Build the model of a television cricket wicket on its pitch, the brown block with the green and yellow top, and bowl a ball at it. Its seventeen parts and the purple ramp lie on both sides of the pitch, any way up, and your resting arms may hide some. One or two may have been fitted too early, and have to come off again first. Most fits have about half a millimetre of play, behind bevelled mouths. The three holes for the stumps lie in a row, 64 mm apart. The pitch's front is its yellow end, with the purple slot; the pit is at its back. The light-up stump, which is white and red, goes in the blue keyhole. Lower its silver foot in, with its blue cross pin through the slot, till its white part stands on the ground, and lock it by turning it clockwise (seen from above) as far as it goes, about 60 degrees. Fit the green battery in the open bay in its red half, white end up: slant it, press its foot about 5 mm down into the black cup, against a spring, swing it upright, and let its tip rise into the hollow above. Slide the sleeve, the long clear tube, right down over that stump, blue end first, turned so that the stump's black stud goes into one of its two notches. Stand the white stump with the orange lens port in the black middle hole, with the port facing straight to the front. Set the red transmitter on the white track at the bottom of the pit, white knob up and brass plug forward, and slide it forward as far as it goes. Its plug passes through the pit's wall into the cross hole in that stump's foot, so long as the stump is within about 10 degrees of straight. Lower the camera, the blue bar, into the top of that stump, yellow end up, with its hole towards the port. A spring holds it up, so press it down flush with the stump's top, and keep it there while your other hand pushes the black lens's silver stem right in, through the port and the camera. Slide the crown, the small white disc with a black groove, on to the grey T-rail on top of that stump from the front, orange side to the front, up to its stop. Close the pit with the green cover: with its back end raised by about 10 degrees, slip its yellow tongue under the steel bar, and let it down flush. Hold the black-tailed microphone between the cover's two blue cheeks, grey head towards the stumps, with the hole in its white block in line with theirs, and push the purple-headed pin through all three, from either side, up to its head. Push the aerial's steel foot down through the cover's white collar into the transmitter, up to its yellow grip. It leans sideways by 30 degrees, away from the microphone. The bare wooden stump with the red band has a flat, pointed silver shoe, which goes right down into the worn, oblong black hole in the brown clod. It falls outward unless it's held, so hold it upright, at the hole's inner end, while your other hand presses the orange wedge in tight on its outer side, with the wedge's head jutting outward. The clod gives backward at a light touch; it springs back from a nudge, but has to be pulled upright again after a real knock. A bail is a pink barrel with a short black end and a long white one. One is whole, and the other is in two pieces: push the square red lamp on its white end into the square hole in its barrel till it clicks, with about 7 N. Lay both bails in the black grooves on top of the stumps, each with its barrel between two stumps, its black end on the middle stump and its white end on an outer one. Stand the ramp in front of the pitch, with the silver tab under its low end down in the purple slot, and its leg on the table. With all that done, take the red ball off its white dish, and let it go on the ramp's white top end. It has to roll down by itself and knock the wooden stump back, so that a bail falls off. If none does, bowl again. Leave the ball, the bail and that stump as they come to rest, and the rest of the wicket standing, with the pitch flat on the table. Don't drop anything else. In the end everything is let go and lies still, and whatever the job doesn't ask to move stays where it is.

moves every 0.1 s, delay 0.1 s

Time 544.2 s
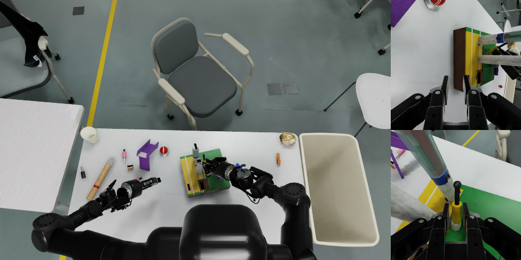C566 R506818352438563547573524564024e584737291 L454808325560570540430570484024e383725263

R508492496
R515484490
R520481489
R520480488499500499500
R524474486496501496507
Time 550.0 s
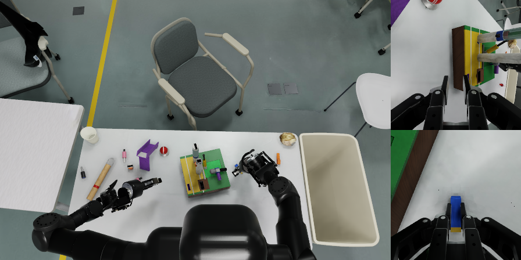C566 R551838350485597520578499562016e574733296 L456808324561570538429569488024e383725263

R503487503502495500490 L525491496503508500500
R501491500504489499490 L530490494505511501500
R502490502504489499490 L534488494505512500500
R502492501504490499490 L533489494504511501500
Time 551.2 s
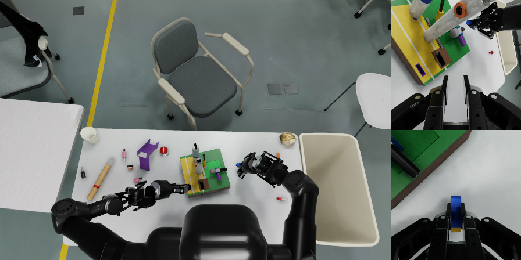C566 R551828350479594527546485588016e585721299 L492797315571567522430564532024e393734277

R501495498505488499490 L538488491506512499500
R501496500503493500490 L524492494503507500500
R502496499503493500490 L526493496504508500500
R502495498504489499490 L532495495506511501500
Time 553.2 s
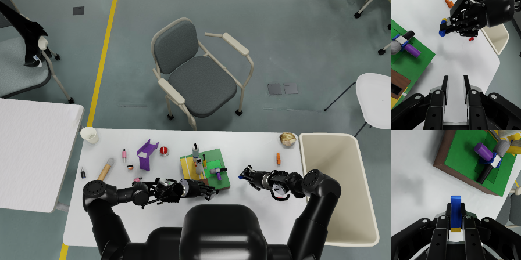C566 R552820334453581534447443563016e596710296 L518795311575565509444556561024e410740293

R497495484510485498490
R495495484510485498490
R494495486510485497490
R490494485511485497490
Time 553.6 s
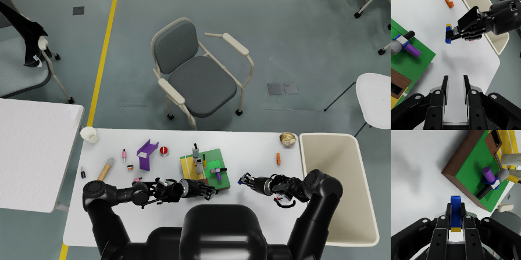C566 R550817328448578535431437537016e596708296 L518795311575565509444556561024e410740293

R486494483511485497490e504499498
R481493480511486496490e502500499
R480492480511487496490
R475491478511486496490
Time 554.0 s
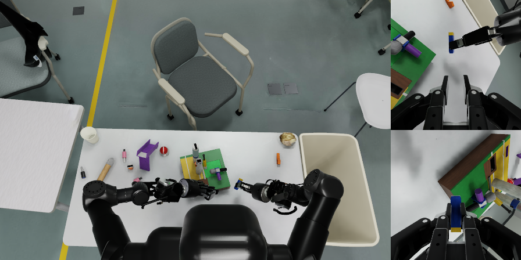C566 R544815321445575536423437513016e596708296 L518795311575565509444556561024e410740293

R472490480512486495490
R472490480510488496490
R476492483508491497490e490501505
R482494486506493497490e494502502
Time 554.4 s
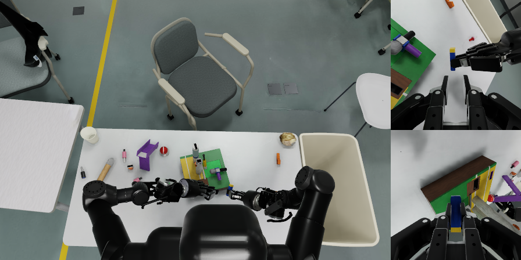C566 R533811314443573538419442489016e590708299 L518795311575565509444556561024e410740293

R487495491504496498490
R490495492504496498490
R491495493504496498490
R493497493503496498490e502502499
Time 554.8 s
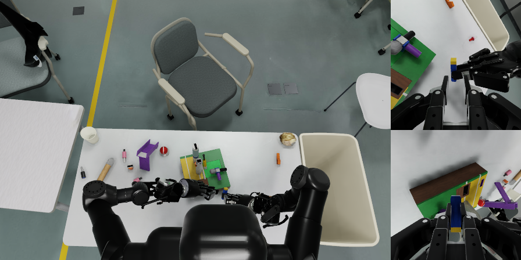C566 R528809310443572539418446479016e587708300 L518795311575565509444556561024e410740293

R494497495503497498490e510504496
R498498496502499499490
R497498495501499499490
R497498497502499499490
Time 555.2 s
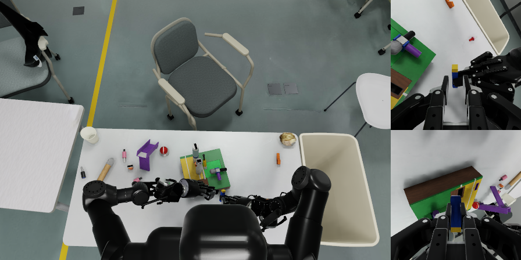C566 R525808307443572540418450473016e589710299 L518795311575565509444556561024e410740293

R496497497503498499490e509505495
R499499498
hold
hold
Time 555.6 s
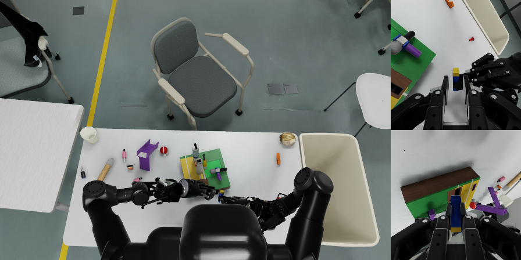C566 R524807306443571541418451470016e591711298 L518795311575565509444556561024e411740293

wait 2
L507506500
L512511500501500500500
L513509498
L511507497
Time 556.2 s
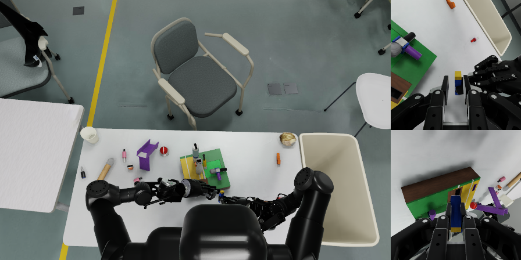C566 R524807306443571541418451470016e591711298 L521798312575566510444555562024e413742294

L510507499
L510506498
L508505498
L506503498
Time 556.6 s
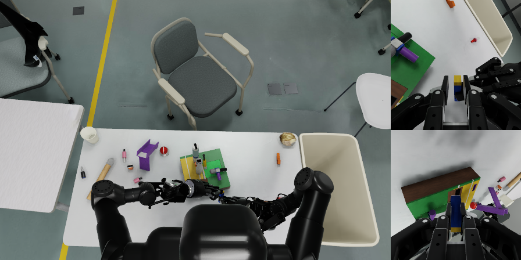C566 R524807306443571541418451470016e591711298 L524800313575565510444555562024e416744294

L505504498
L506504498
L506505498
L506504498
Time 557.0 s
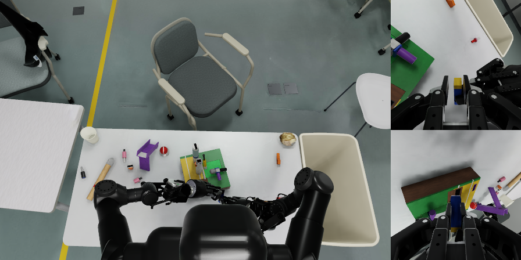C566 R524807306443571541418451470016e591711298 L525801313575565510444555562024e418745294

L504502498500500500475
L503500497500500500475
L501501498500500500487
L500501499500500500489
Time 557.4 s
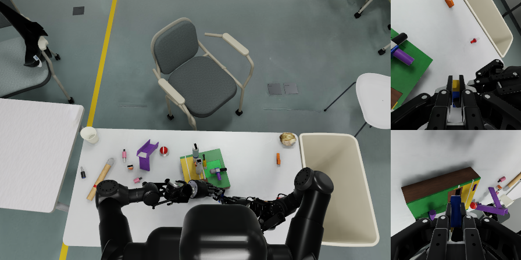C566 R524807306443571541418451470016e591711298 L526802313575565510444555562012e419745294

L500501499500500500489
L500501499500500500489
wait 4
R500499500500500500514
R500499500500500500509
R500500500500500500506
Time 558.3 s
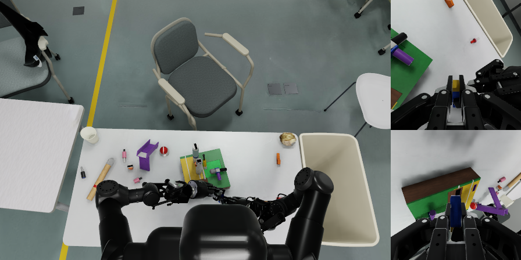C566 R524807306443571540418451470021e591711298 L526802312575565510444555562012e419746294

hold
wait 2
R507492496
R514483491
R520479491
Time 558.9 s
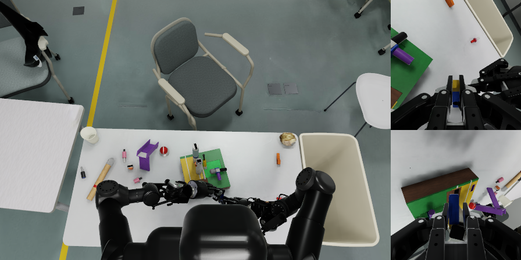C566 R526804304442571540419451470025e594709297 L526802312575565510444555562012e419745294

R522480492
R528484496e537483475 L496491504506501500490
R534487500e543483467 L492482508511502499490
R537492503500503499500 L490479510512503499490
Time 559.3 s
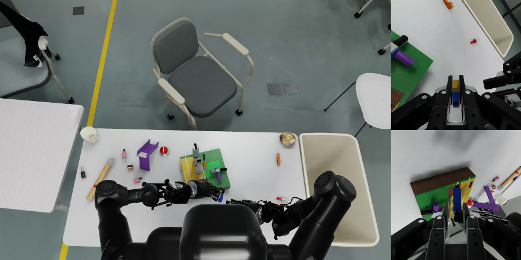C566 R534797301441571539419451469025e604702291 L526800313575564513445552565012e418745294

R535494504 L489476511512503499490
R536495505e527485466 L490469511512503498490
R538495506e526486463 L490467511512503498490
R534496506 L490466512512503497490
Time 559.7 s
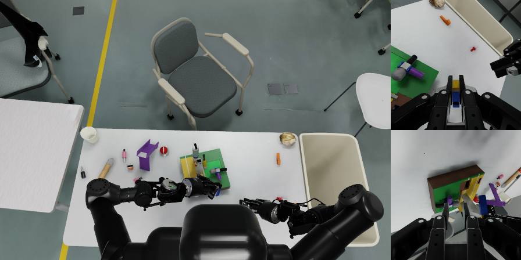C566 R548795301442571539419450469025e615696279 L522789317577560520449541576012e412739295

R527496504 L490465512512503497490
R524496503 L489464513512503497490
R516498503 L493477508507502498490
R507499502 L492479510508503498490
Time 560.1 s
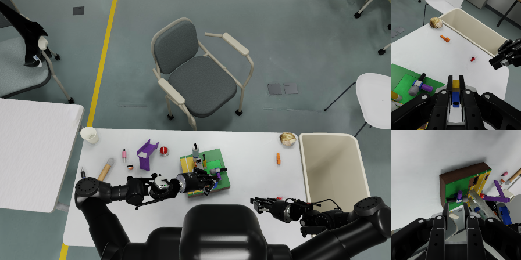C566 R559793303443571540418451470025e620692270 L518776322581553525454530584012e406732294

L491472513511505497490
L489470516512504497490
L485475519512505496490
L482477523514506495490
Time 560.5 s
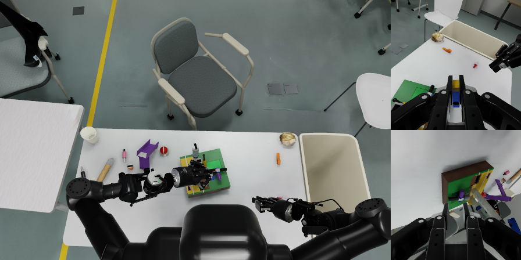C566 R559793303443571541418451470025e620691269 L515766325585546526462520590012e402727293

L483486521510503497490
L483496519508503497490
L482501520509505496490
L480506520507503497490
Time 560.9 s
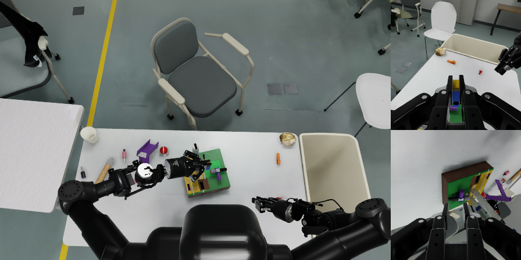C566 R559793303443571540418451470025e620691269 L508761335590535526470506595012e398724290

L484505515505502497490
L491503507502502499490
L494506504501501499490
L495507504502502498490
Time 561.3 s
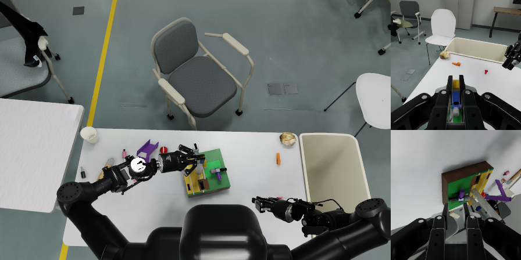C566 R559793303443571540418451470025e620691269 L504763339592531525473502596012e397725289

L495509504502502498490
L496507502
L497507501501501499490
L498506501501501498490
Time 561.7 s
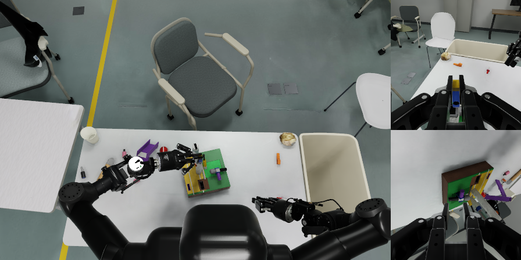C566 R559793303443571540418451470025e620691269 L502765341593528524474500597012e398727289

L498506501501501498490
L498506501501502499490
L498505500
L500502499
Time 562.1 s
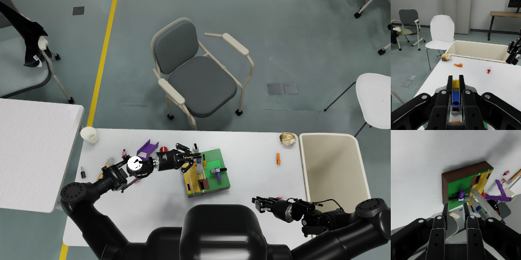C566 R559793303443571540418451470025e620691269 L501767342594526524476499597012e398728289

hold
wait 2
L500503498500501499490
L499506498500502499490
L499508499
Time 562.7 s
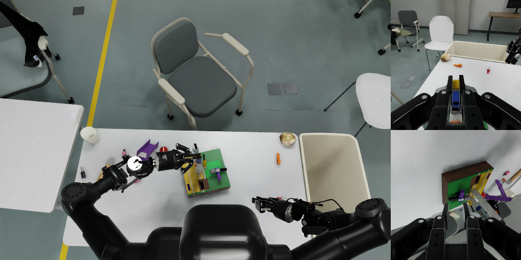C566 R559793303443571540418451470025e620691269 L501768342594525522477499597012e399729289

L500507500
L501507499
L501509499
L500511499
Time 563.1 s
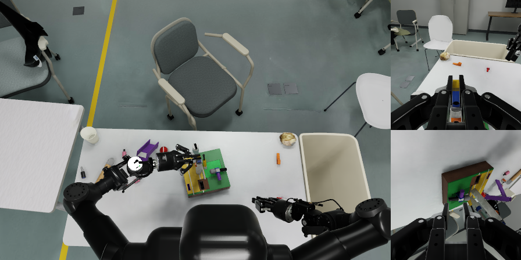C566 R559793303443571540418451470025e620691269 L501771342594525522477499597012e399730289

L500512499
L500509499e504499504
L501508499e504498505
L501505501
